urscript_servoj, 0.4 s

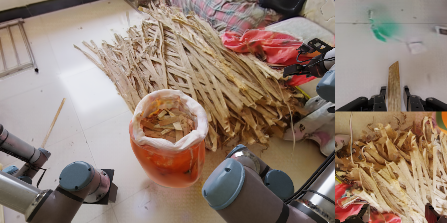R joints 46 -127 110 -95 -69 -42, 379 -442 745, 51 1 -86, -4 100 -1, 88. L joints 159 -27 119 -153 -69 32, -96 778 15, -49 -31 -82, -53 85 0, 30. Camera -150 50 1265, 53 0 -85, 5 -100 2
servoj([0.7959, -2.2138, 1.9195, -1.6617, -1.2083, -0.7318]) # right
rq_move(0) # right
servoj([2.7769, -0.4642, 2.0753, -2.6674, -1.2128, 0.5638]) # left
rq_move(167) # left

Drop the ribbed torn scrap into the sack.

servoj([2.7714, -0.4661, 2.0708, -2.6586, -1.2154, 0.5587]) # left
rq_move(168) # left
